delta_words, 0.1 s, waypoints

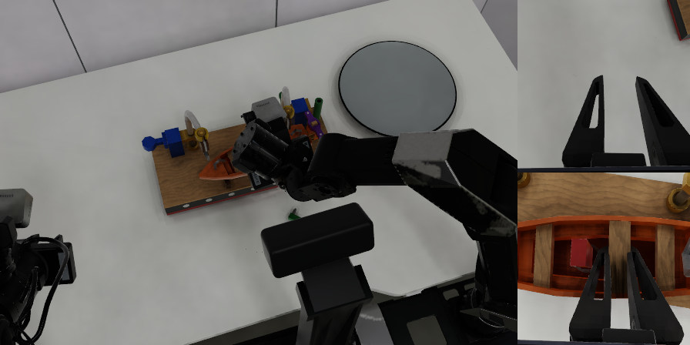R 13 818 451, -28 72 64, 91 -1 41, 15. L -286 717 259, -3 71 70, 100 0 5, 29. Camera 902, 0 89 45, 100 0 0

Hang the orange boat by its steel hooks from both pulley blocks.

R left 2 up 12 near 3 tipaway 1 ccw 3 tipleft 1 close 15 L away 1 open 1
